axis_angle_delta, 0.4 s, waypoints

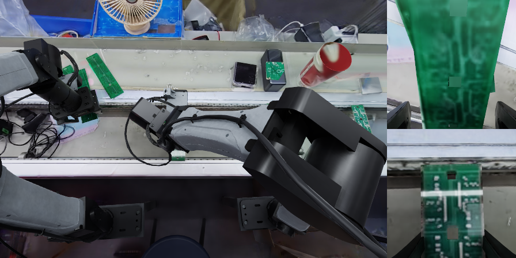R 272 28 109, 48 -6 -88, -5 -100 4, 44. L 304 304 121, 2 -1 -100, 33 -94 1, 70. Camera 65 10 684, 30 -5 -95, -5 -100 3

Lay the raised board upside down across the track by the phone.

right position: 0.3 0.5 0.3; rotation: 0.99 0.08 -0.12 1.4; gripper: 3.7
left position: -0.2 -0.1 -0.2; rotation: -0.16 0.65 -0.75 0.5; gripper: 7.1
